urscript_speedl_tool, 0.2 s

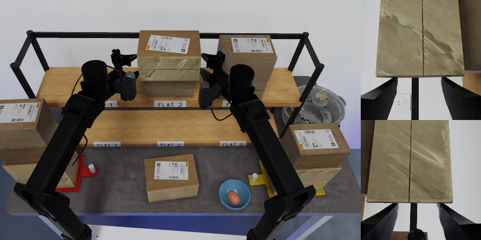R 86 602 690, -51 6 86, -1 -100 7, 55. L -127 612 688, 50 15 85, 1 98 -17, 58. Camera 1084, 2 79 61, 100 -2 0

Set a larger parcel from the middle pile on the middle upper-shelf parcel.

speedl(in_tool([-0.054, -0.025, 0.102, 0.02, -0.16, 0.00]), a=5) # right
rq_move(104) # right
speedl(in_tool([-0.084, 0.008, 0.084, -0.01, 0.06, 0.01]), a=5) # left
rq_move(90) # left
